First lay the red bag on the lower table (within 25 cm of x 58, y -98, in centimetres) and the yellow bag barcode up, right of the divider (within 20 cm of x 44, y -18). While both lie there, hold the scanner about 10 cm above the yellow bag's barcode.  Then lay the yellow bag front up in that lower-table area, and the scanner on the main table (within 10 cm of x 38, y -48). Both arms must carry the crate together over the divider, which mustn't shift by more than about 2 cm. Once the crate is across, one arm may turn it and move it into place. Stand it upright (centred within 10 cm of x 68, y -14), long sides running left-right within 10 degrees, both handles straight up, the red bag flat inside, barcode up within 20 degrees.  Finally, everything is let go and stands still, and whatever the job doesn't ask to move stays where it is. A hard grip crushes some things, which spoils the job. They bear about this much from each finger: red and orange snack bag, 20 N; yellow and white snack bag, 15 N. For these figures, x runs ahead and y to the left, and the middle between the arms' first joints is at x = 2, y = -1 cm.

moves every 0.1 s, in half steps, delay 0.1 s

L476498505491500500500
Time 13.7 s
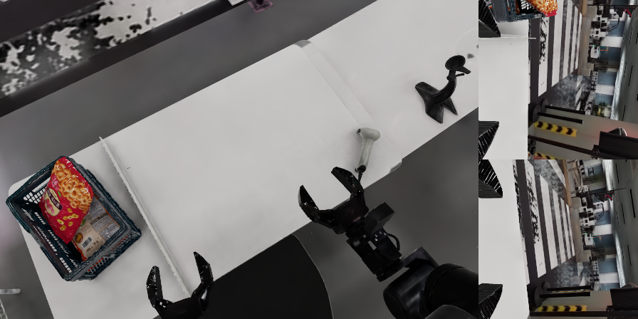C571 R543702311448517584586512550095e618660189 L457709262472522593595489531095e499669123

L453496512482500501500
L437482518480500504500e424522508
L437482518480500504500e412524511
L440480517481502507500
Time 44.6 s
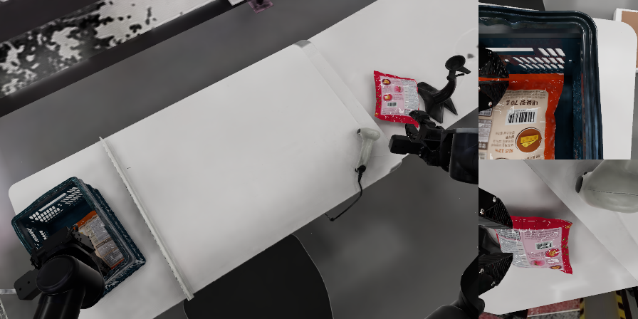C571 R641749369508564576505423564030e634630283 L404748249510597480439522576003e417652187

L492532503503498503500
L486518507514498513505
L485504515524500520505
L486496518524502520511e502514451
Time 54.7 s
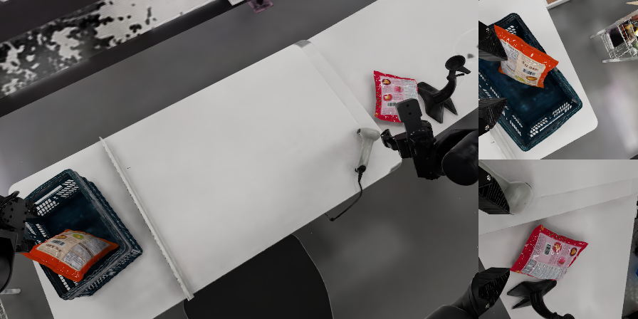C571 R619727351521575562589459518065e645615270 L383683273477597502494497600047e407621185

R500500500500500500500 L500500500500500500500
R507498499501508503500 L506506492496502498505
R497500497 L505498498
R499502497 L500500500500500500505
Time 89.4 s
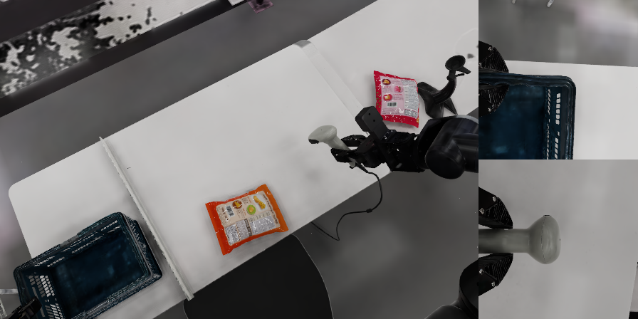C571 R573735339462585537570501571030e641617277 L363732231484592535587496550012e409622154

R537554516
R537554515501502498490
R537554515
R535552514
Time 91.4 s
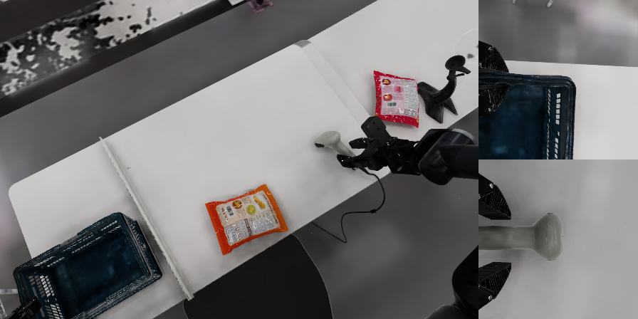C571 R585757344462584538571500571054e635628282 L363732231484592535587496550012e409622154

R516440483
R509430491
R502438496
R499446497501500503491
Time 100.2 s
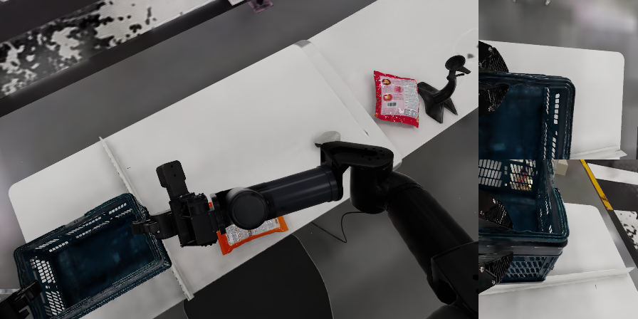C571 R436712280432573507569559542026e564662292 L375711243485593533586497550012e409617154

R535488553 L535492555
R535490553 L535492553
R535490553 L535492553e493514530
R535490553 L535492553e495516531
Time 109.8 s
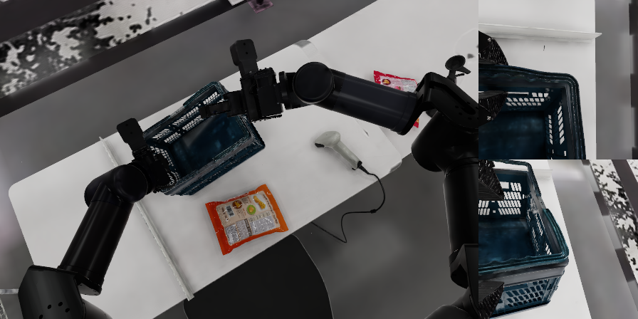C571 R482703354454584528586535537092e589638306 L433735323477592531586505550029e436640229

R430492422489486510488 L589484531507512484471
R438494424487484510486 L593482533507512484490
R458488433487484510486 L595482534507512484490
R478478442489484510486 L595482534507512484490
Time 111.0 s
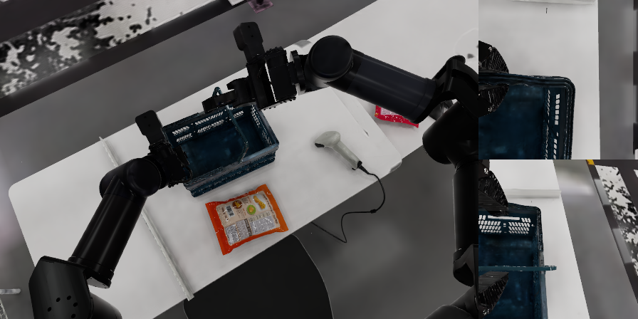C571 R484690350449584519582541541074e592632307 L450732329488593536590495543013e438640231

R539478546502502501482 L486504496499498502489
R537478545502500501487 L493504497499498502489
R538478543500502500482 L493504497
R532480536499502502487 L493504497
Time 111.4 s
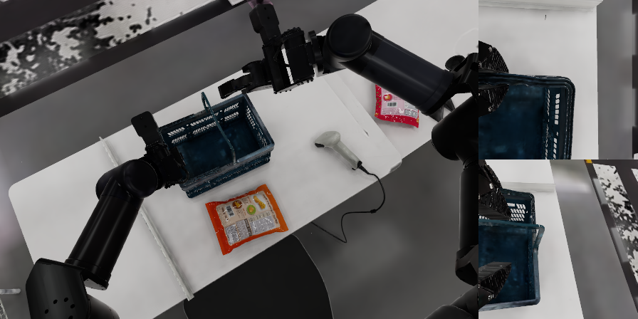C571 R494686360449584519582540542051e595628307 L446732328487593535590496544012e437640231

R523482528499500502492 L495504496
R513488519 L495504496
R509488515502502501489 L495504498
R508492512502500501489 L495504498
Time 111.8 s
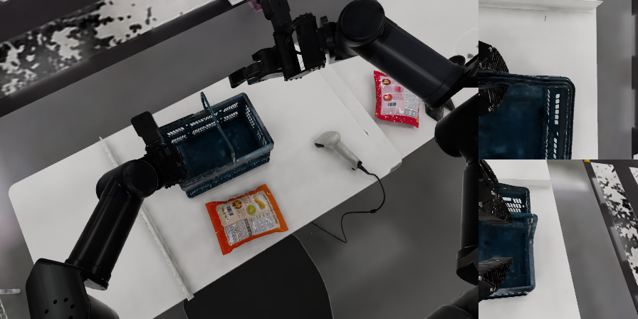C571 R498683364449584519582541541039e595626307 L446732328486592535589496545012e437640231

R511490514502500501492 L497504497
R511490514 L497504497
R510490513 L497504497
R510490513 L497504497
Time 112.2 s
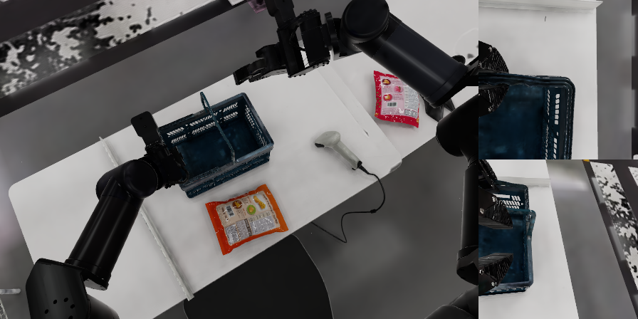C571 R500683366449584520582540541030e595625307 L446732328486592535589496545012e437640231

R508490512 L497504497
R505492509 L497504497
R502494505 L497504497
R499496502 L497504497
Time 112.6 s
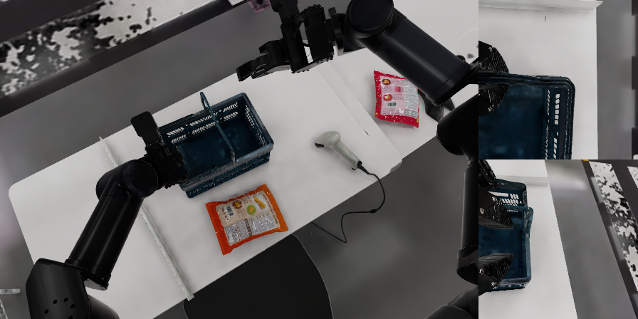C571 R502682368449584520582540541030e595625307 L446732328486592535589496545012e437640231

R499496502 L497504497
R499496502 L497504497
R499496502 L497504497
L497504497
L497504497
L497504497
R504506502e500502500 L497504497
R520526509501502494500e503506499 L497504497
R545558516504506486500e509512495 L497504497
R572586521505508478500e519520493 L497504497
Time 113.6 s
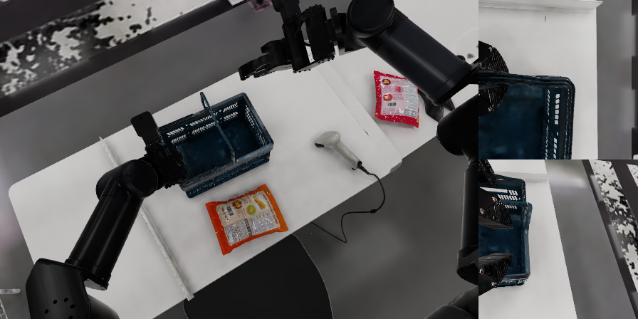C571 R505684370451584522583538541030e596625307 L446732328486592535589496545012e437640231

R594610520508506473500e522526490 L497504497
R615624523509506469500e528528486 L497504497
R636634519509506465500e533530484 L497504497
R654638514512504459500e536532479 L497504497
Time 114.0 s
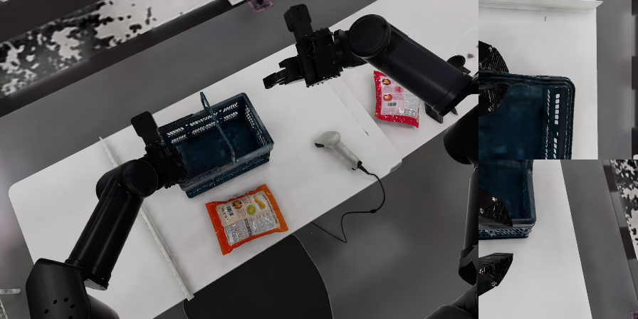C571 R522702376467590529590520539030e600629305 L446732328486592535589496545012e437640231

R670634508513502456500e541532477 L497504497
R680628500514498454500e545530474 L497504497
R688616492514492454500e546526470 L497504497
R690602482512488453500e547522468 L497504497
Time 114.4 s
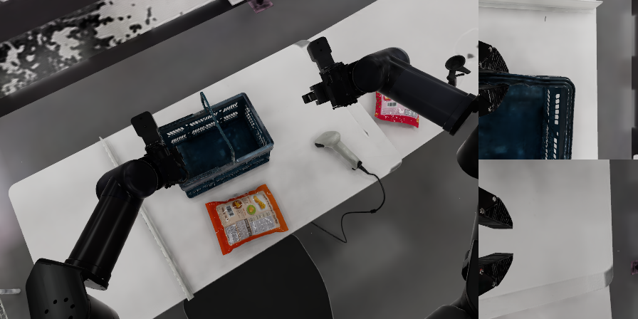C571 R561731380500591542591482538030e609636300 L446732328486592535589496545012e437640231

R688586477510484452500e545518468 L497504497
R677572472510480452500e545516468 L497504497
R664558466507476455500e544510465 L497504497
R649546461504472458500e543506467 L497504497
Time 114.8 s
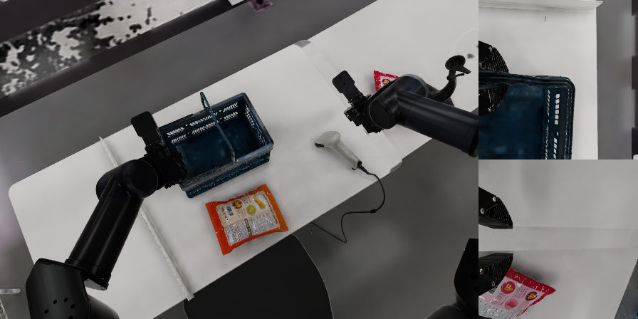C571 R599746378524581553573448546030e618639294 L446732328486592535589496545012e437640231

R634534461505470460500e541500468 L497504497
R615530457501470463500e537496471 L497504497
R599526455497470468500e532494473 L497504497
R581520457497470472500e531492475 L497504497
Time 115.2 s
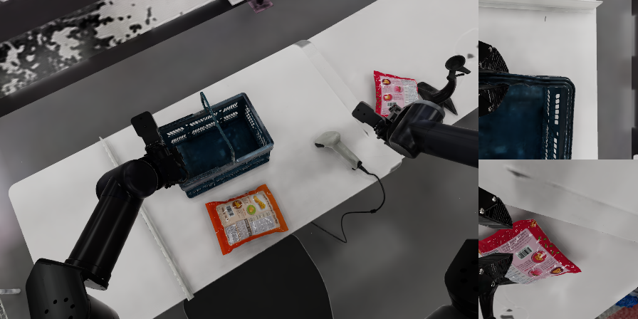C571 R623751373533571562547431555030e626639288 L446732328486592535589496545012e437640231

R567516458495472476500e527490479 L497504497
R553514460494476480500e521490483 L497504497
R542510466494480484500e517492486 L497504497
R527510473494486489500e511494490 L497504497
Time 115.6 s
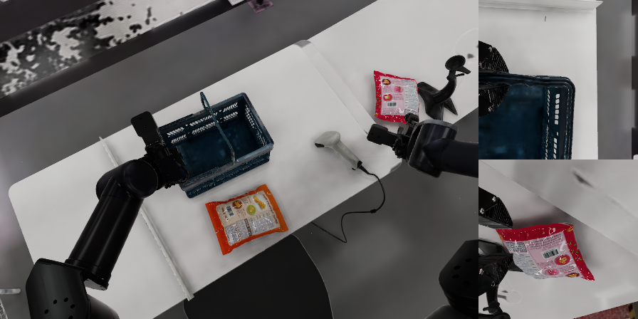C571 R638753367532566568522425563030e631637284 L446732328486592535589496545012e437640231

R514508482496492494500e507498494 L497504497
R502504490e503498497 L497504497
R501504494 L497504497
L497504497
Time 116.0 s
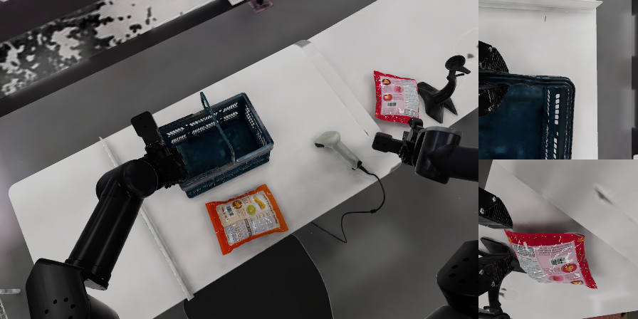C571 R641754364531566568513426566030e632637282 L446732328486592535589496545012e437640231

L497504497
L497504497
L497504497
L497504497
L497504497
L497504497
L497504497
L497504497
R500518511497500501500 L497504497
R499538522493498501500 L497504497
R500542529493498501500 L497504497
R504540530494500499500 L497504497
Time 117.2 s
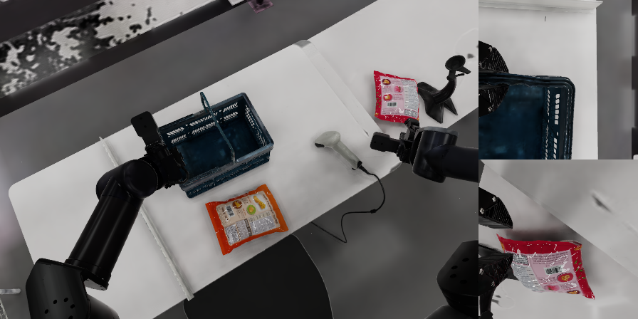C571 R641760366530569566513429569030e630641283 L446732328486592535589496545012e437640231

R505538533 L497504497
R502536536 L497504497
R506524536 L497504497
R508514536 L497504497
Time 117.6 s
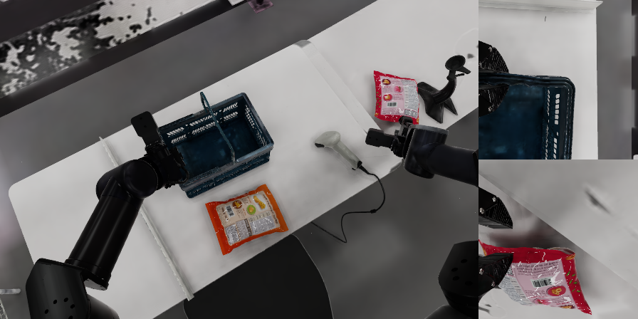C571 R641768372529571564513431571030e622650284 L446732328486592535589496545012e437640231

R506498536506500501494 L497504497
R504490530511500500494 L497504497
R505482524519502497491 L497504497
R501478518523502497493 L497504497
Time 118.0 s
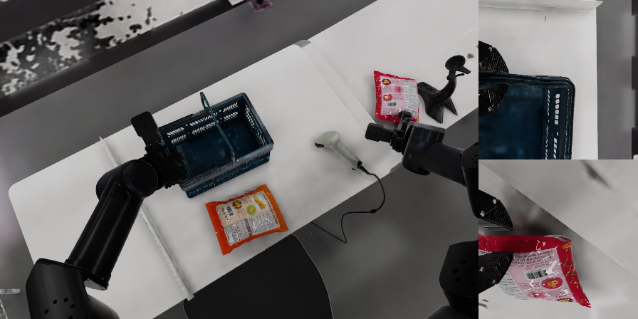C571 R642768377529569567513428568026e618654285 L446732328486592535589496545012e437640231

R500482511522504499491 L497504497
R501480513522504499494 L497504497
R499490508513502499486 L497504497
R501498503503500499488 L497504497
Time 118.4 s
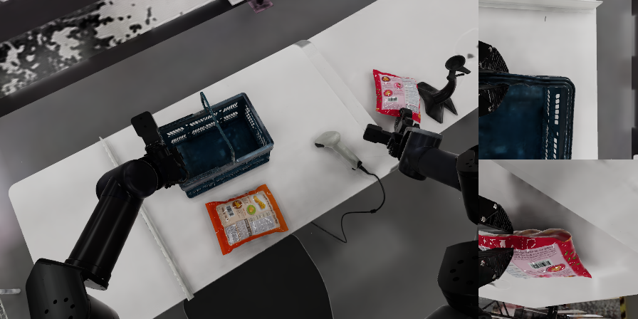C571 R642764381532555577512417554015e617657284 L446732328486592535589496545012e437640231

R501498503500500500493 L497504497
R501498503 L497504497
L497504497
R501498503 L497504497
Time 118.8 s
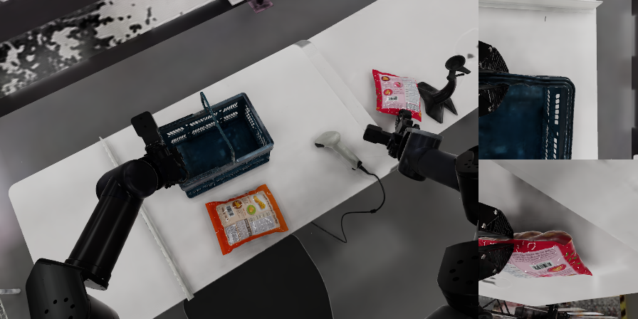C571 R642764381532554578512416554005e618656283 L446732328486592535589496545012e437640231

R501498503500500500506 L497504497
L497504497
L497504497
L497504497
R499466502 L497504497
R499436502 L497504497
R493418506503488499500 L497504497
R481420503505478498500 L497504497
R483418499507470494500 L497504497
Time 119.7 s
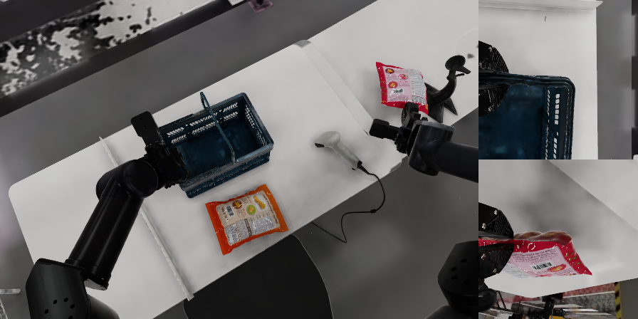C571 R642753382530553579510416553005e625647284 L446732328486592535589496545012e437640231

R482420496505464494500 L497504497
R486420496506462492500 L497504497
R488420497506462492500 L497504497
R485424495506464492500 L497504497
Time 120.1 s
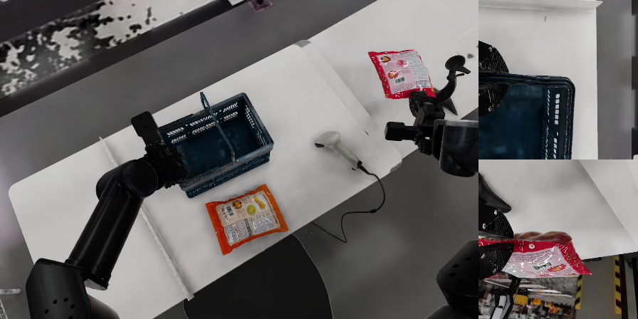C571 R638732383509547588491413547005e636630281 L446732328486592535589496545012e437640231

R486424496506464492500 L497504497
R478434495505464494500 L497504497
R480438495506466492500 L497504497
R472450494506468492500 L497504497
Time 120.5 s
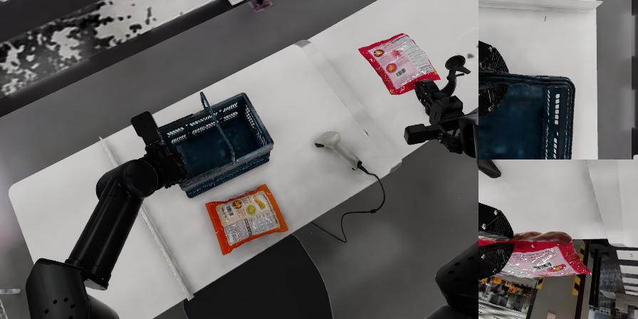C571 R634718383490543590476411539005e640619278 L446732328486592535589496545012e437640231

R469456495505472494500 L497504497
R460466495504474495500 L497504497
R457468498506476496500 L497504497
R451478498506476496500 L497504497
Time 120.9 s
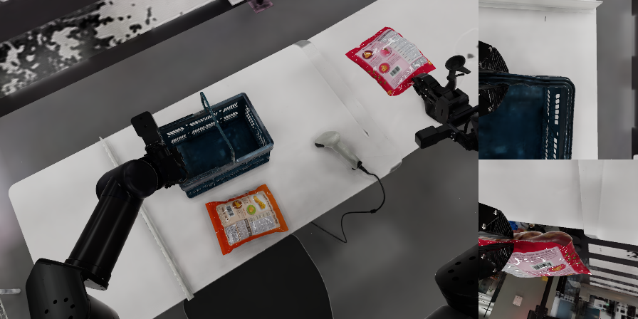C571 R626709382470540586462412528005e641613276 L446732328486592535589496545012e437640231

R447486496506476496500 L497504497
R444488497506476496500 L497504497
R443490496504476495500 L497504497
R442488498506478496500 L497504497
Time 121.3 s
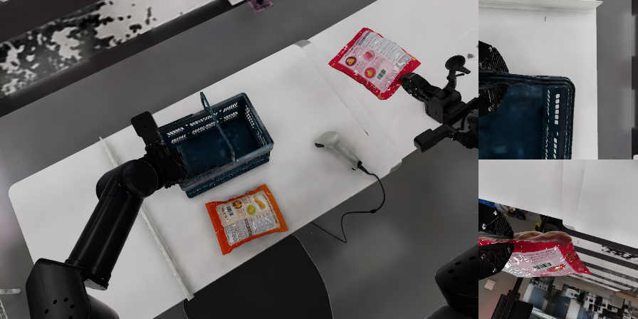C571 R615706381456539581454413517005e641613276 L446732328486592535589496545012e437640231

R440490497506478496500 L497504497
R438490496506476496500 L497504497
R440488497505476498500 L497504497
R442488498505476498500 L497504497
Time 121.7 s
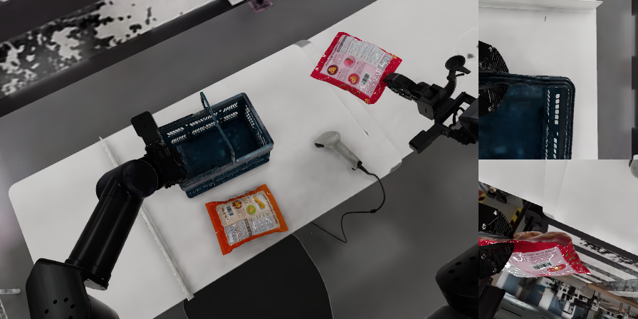C571 R604705380445538575449414507005e641614277 L446732328486592535589496545012e437640231

R442488498506476496500 L497504497
R442488498506476496500 L497504497
R442486498506476496500 L497504497
R441486500506476496500 L497504497
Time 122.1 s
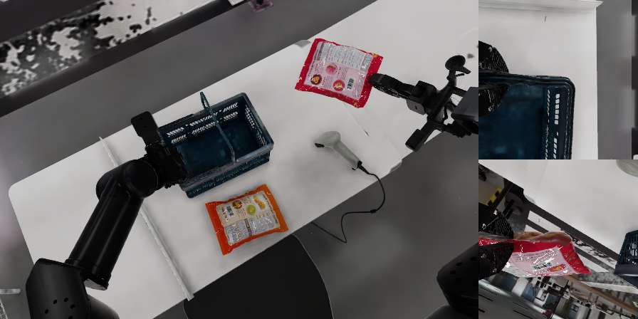C571 R590703378432538563446416492005e639617279 L446732328486592535589496545012e437640231

R441486500505478498500 L497504497
R441486500505478498500 L497504497
R440488497506476496500 L497504497
R439486499506476496500 L497504497
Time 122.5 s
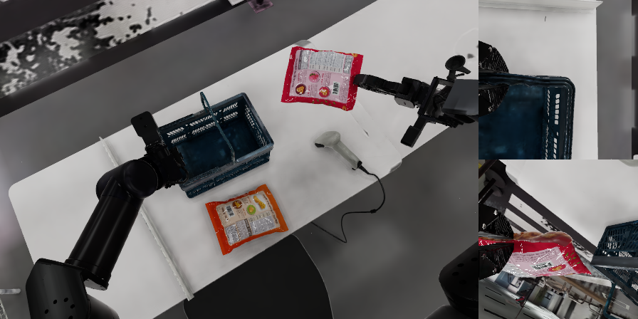C571 R578701377423538552446419480005e637621281 L446732328486592535589496545012e437640231

R439484499505476498500 L497504497
R440482502505476498500 L497504497
R440484502506478496500 L497504497
R438482501507478499500 L497504497
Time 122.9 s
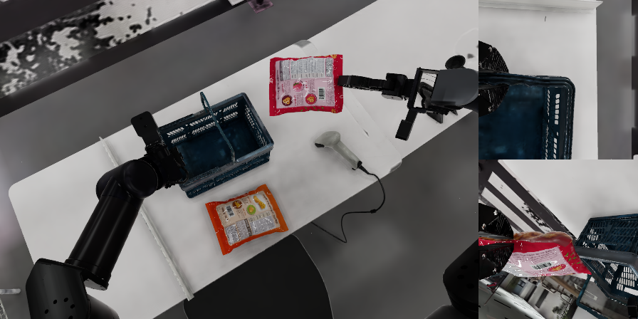C571 R566700376417540538447422467005e633625285 L446732328486592535589496545012e437640231

R437484498505476498500 L497504497
R439484499505476498500 L497504497
R438480501507476499500 L497504497
R444484499505478498500 L497504497
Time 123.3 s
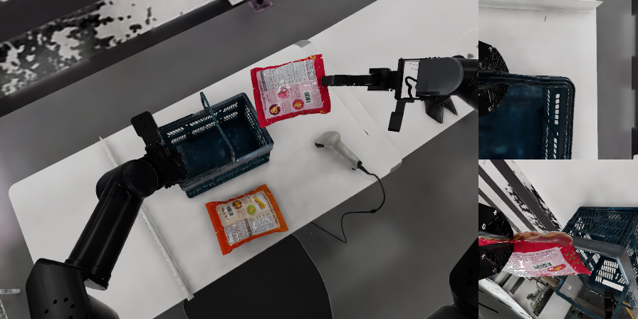C571 R555699374413542524452425455004e628630290 L446732328486592535589496545012e437640231

R452484500504482500500 L497504497
R462486501504486500500 L497504497
R478494501503494499500 L497504497
R481496498500494500500 L497504497
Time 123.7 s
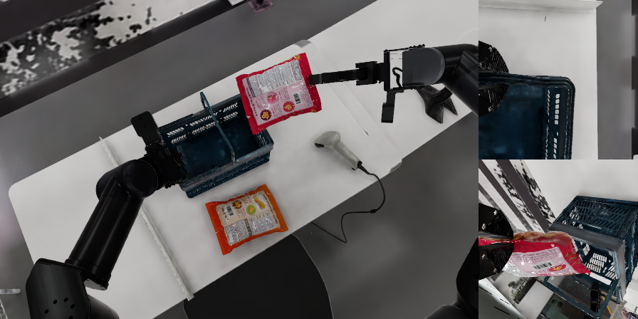C571 R546696374411543515456427447004e621632294 L446732328486592535589496545012e437640231

R480498495500492500500 L497504497
R477496498500492500500 L497504497
R481496498501492498500 L497504497
R481496498503494499500 L497504497
